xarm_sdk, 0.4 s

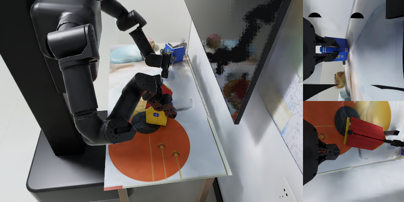R 376 -127 134, 39 21 -90, 92 -14 37, 0. L 468 483 67, 38 83 -41, -91 42 0, 22. Camera 194 -895 1032, 7 70 -71, 100 -9 0
right.set_servo_cartesian([376.1, -126.9, 134.2, 157.6, -14.3, 87.3])
right.set_gripper_position(0)
left.set_servo_cartesian([468.0, 483.4, 67.3, 179.8, 65.9, -114.9])
left.set_gripper_position(174)

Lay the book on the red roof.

right.set_servo_cartesian([346.3, -133.4, 137.6, 140.9, -13.1, 90.5])
left.set_servo_cartesian([467.9, 483.5, 67.3, 179.7, 65.9, -115.0])
left.set_gripper_position(0)
